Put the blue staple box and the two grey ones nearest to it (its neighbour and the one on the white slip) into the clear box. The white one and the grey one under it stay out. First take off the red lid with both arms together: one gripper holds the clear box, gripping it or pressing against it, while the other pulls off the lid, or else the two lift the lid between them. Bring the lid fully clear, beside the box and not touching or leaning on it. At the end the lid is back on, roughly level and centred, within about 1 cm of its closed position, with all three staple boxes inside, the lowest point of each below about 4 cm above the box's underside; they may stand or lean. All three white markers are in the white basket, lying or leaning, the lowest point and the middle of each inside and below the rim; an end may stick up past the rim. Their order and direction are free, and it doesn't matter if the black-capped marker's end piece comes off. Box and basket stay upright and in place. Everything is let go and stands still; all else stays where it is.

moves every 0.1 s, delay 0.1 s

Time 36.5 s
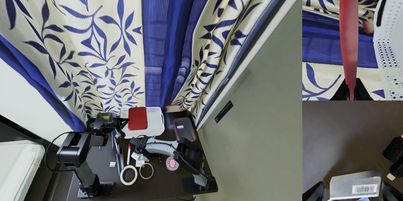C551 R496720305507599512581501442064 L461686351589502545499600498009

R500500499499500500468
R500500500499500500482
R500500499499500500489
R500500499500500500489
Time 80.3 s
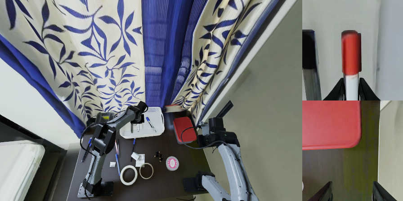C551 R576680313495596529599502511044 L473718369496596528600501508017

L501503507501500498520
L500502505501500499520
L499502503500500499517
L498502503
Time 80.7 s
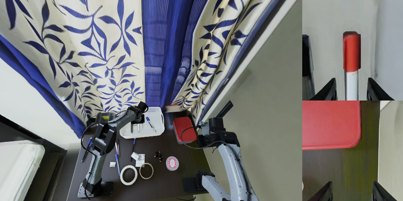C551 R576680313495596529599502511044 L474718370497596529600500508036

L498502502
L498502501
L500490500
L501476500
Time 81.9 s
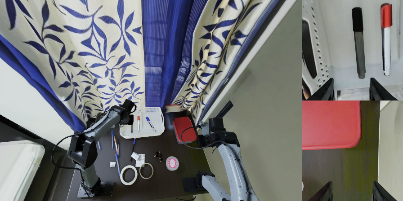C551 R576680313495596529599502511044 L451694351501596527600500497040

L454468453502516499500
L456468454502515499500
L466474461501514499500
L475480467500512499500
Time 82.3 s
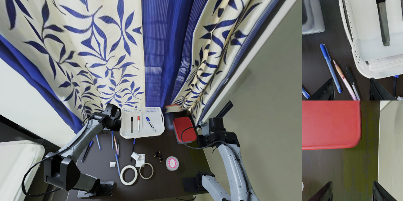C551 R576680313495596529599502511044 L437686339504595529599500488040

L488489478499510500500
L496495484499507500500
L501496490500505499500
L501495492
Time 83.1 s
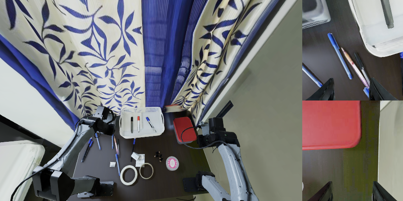C551 R576680313495596529599502511044 L435684334507596529598499479040

hold
hold
hold
hold
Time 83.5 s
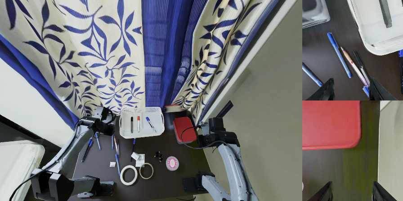C551 R576680313495596529599502511044 L435684333507596529598499479040

hold
hold
hold
hold
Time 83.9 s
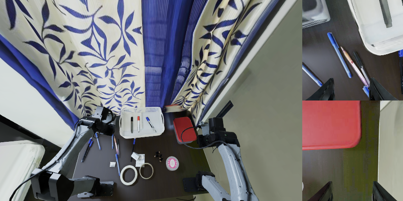C551 R576680313495596529599502511044 L435684333507596529598499479040

hold
hold
hold
hold
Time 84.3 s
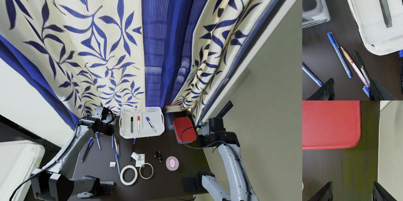C551 R576680313495596529599502511044 L435684333507596529598499479040

hold
hold
hold
hold
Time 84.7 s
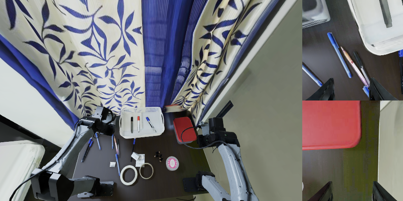C551 R576680313495596529599502511044 L435684333507596529598499479040

done
